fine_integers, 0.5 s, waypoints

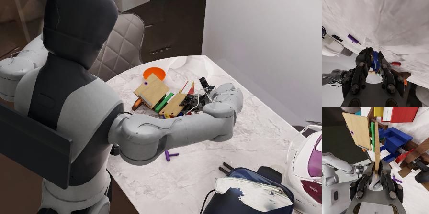R 491 -134 136, -5 83 -55, 5 -55 -83, 7. L 288 -28 45, 30 -53 -79, 21 85 -48, 14. Camera -613 -669 1398, 60 35 -72, 50 -87 0
49088,-13359,13588,-21524,-905,266,750,28825,-2767,4458,1716,26747,-7573,1449

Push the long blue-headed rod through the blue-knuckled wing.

49079,-13354,13574,-21514,-912,268,0,29778,-3347,4858,1719,26720,-7598,0
